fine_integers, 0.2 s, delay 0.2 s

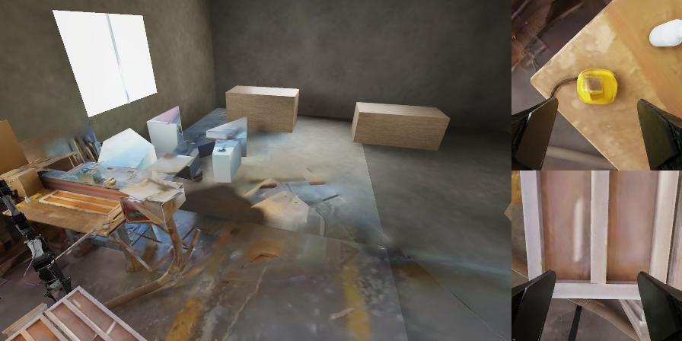R -85 -845 71, 6 -62 -78, -100 -10 0, 86. L 46 627 89, 21 53 -82, 93 -36 0, 86. Camera -186 -2428 1556, 71 50 -50, 58 -82 0
-8454,-84463,7057,19338,-17525,6757,8648,4640,62693,8940,-22378,-15282,-7079,8626

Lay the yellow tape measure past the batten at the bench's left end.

done
